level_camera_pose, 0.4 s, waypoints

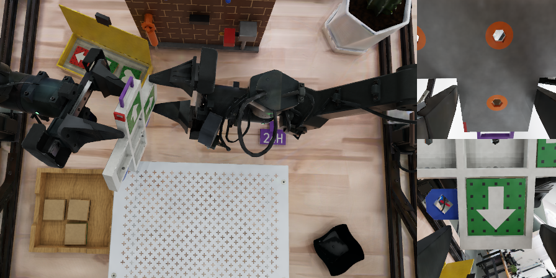R -85 515 150, -99 -9 9, 12 -93 35, 75. L -118 440 101, 97 -11 -22, 25 37 90, 61. Camera 742, 0 99 14, 100 0 0
R479629287401491509512407535075 L471610275597489478525537590061

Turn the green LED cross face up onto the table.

R477629288401491509512407535024 L471610275597489478525537590020
